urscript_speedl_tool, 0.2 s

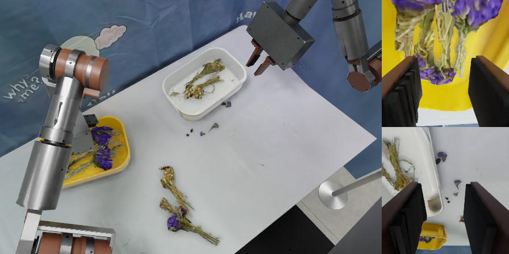R 171 649 457, -36 90 -24, 55 0 -84, 26. L -281 683 266, -18 98 -10, 50 1 -87, 30. Camera 809, 0 92 40, 100 0 0

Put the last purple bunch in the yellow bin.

speedl(in_tool([0.000, 0.000, 0.000, 0.00, 0.00, 0.00]), a=5) # right
rq_move(163) # right
speedl(in_tool([0.005, 0.004, -0.007, -0.02, -0.01, -1.86]), a=5) # left
rq_move(149) # left
